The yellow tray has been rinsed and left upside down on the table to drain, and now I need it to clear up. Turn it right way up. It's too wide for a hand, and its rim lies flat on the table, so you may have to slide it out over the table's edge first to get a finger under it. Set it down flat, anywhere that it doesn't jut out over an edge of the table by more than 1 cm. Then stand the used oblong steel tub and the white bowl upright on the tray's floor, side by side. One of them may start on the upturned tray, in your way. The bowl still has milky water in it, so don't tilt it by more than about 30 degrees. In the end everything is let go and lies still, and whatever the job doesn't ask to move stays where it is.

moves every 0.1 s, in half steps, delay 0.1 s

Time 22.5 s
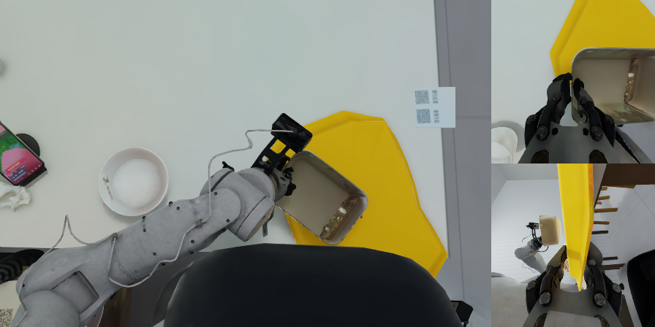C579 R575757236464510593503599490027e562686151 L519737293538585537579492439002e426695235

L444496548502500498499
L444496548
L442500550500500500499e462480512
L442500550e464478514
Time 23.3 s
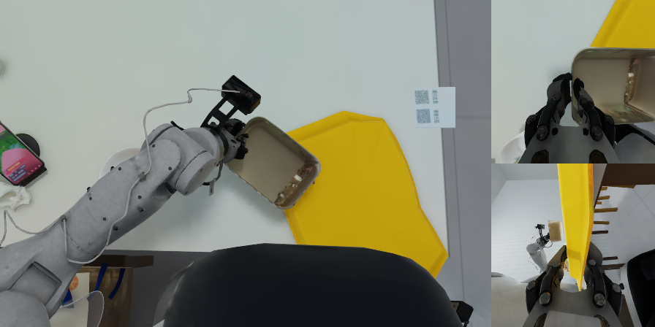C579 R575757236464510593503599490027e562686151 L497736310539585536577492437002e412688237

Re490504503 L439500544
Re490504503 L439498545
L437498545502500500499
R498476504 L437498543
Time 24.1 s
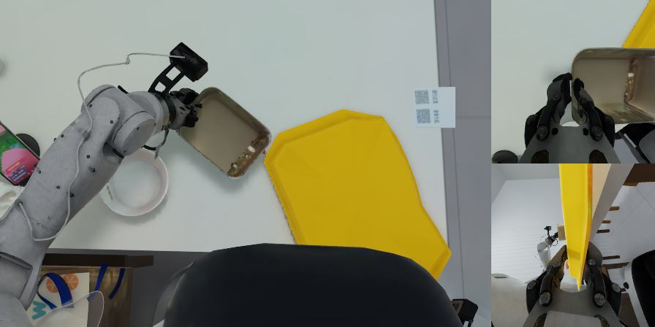C579 R574749237464511592503599489025e558682148 L473737326540585536576491436002e404682239

R494430521508502501490 L433498539
R493430525510500503490 L433498539500500500499
R493428529512500501490 L434498537
R491426531512502501490 L434498537e497492508
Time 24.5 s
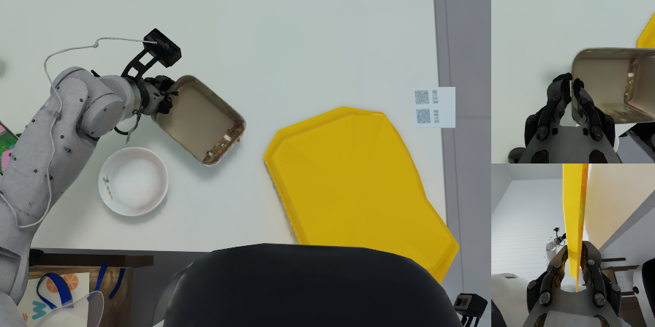C579 R572735242464507593502600493021e554677144 L460737333540585535575491435002e401679240

R489428531512502503480 L434500535e499492508
R494454519508500503482e507484489 L461500522
R494454519508500503483e513484487 L461498524502500500499
R489440523508498503483 L451496529
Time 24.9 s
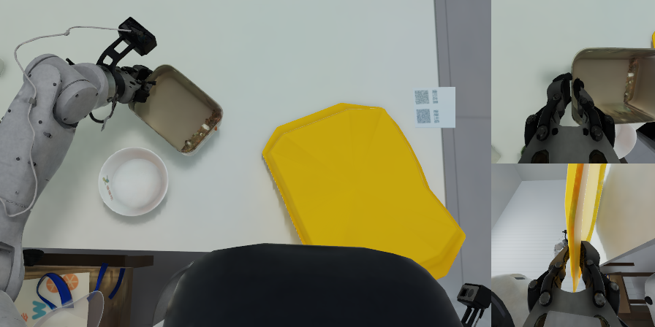C579 R570724247465501594499600499017e553674143 L450738338540585535575492435002e400677242

R492454517508500501484 L457498521
R494454519508500501485 L457498523
R493442525510500503486e505488492 L449498528500502498499
R496452520510500501486e511490491 L459498522
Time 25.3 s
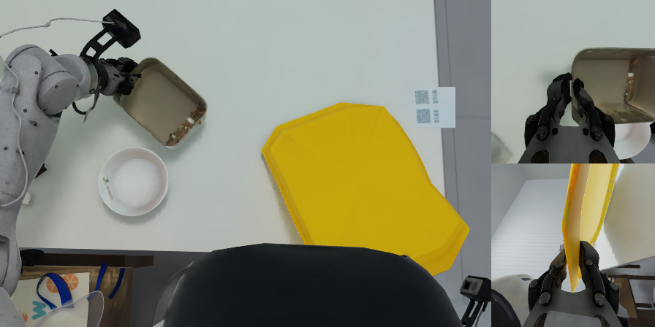C579 R569715251464496593498600503014e554672141 L441738343540585535574492434002e400675244

R492460515506500501487 L468496521
R492456517506500503488 L466498520
R494452519508500503488 L461498522
R499470512506500501490 L476498513
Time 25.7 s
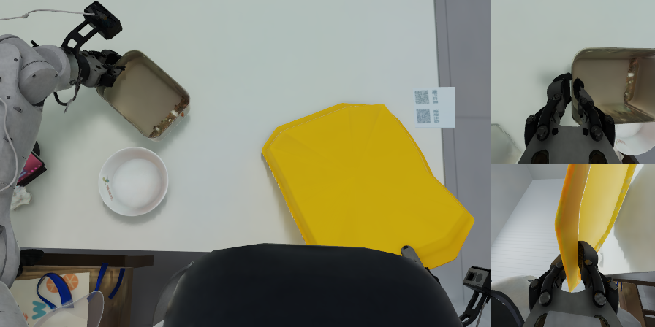C579 R567707255464492593496600507011e555670140 L433738347540585535574492434002e401672247

R499480506506502501490e513494495 L483498512
R502488502e515494496 L483500512
R498490500 L481500512
R500488502 L485498508
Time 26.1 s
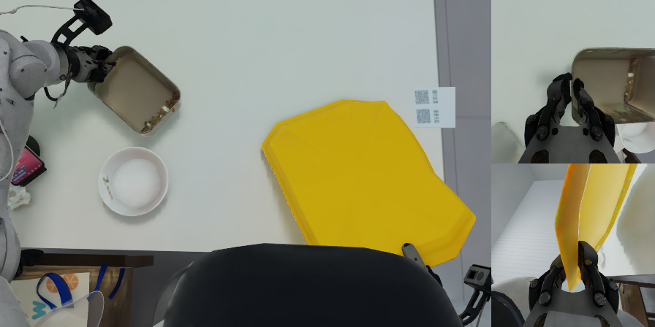C579 R567705255465491593496600508011e556669139 L428738349540585535575492434002e401671249

R502488504 L489498507
R502492502 L491498507
R502496500 L491498509
L489498509
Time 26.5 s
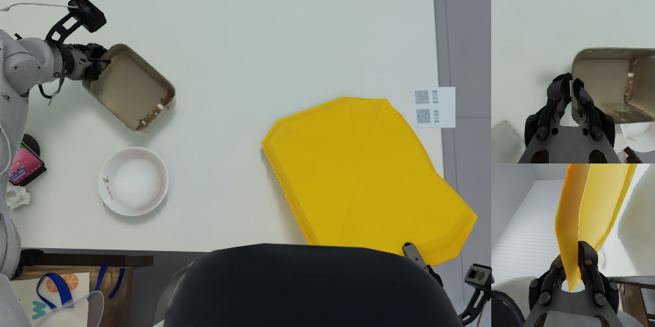C579 R567704256465490593496599509011e556669139 L426738350540585535575492434002e402670251

L491498507
L496500504
Re510498497
Re510498497
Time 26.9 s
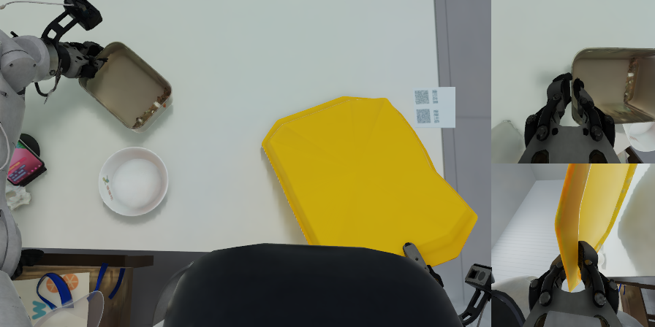C579 R567704256465490593496599510011e556669139 L424738351540585535575492434002e402669252

hold
hold
hold
R497488526501498490490
R496476554502498482490
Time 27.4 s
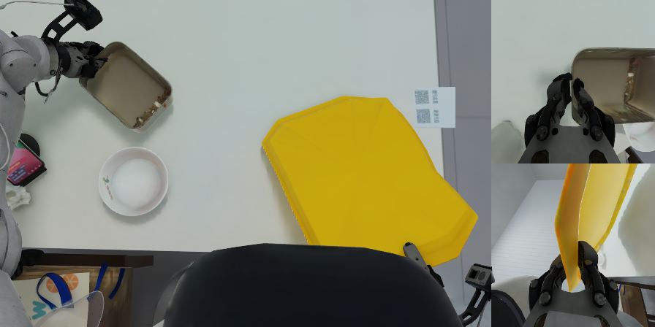C579 R567704256464491593497600509011e557669140 L424738351540585535575492434002e403669252

R497462566506498481490
R497464566506496479490
R497466564504496478490
R497462566506498479490
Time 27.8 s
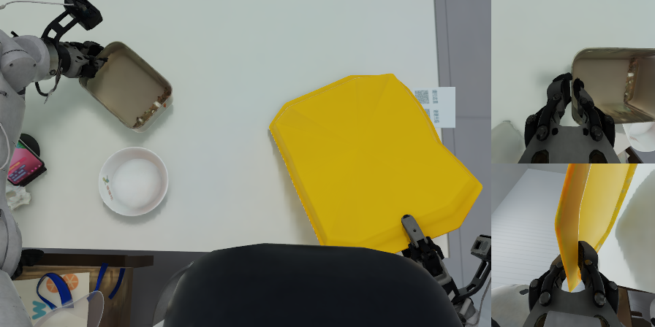C579 R566699269461495592511599510011e560676144 L424738351540584535575492434002e403669252

R497462566506498479490
R497462566506498481490
R495462566506498479490
R495460566506496479490
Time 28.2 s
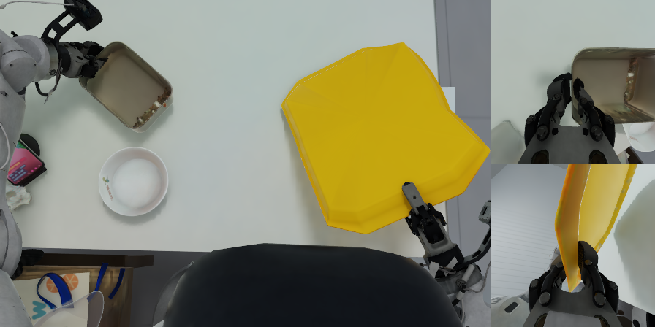C579 R565694282460500592525596511011e565685151 L424738351540584535575492434002e403669252

R493458564507496477490
R495460564507496475490
R493458564509494471490
R495458566510492467490
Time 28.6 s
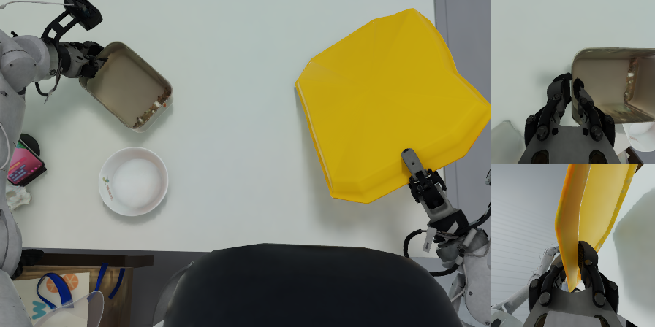C579 R564688294457505590542590514011e574694162 L424738351540584535575492434002e403669252

R494462558510492465490
R494466550510492463490e555520570
R496472536508490463490
R499476528510490463490
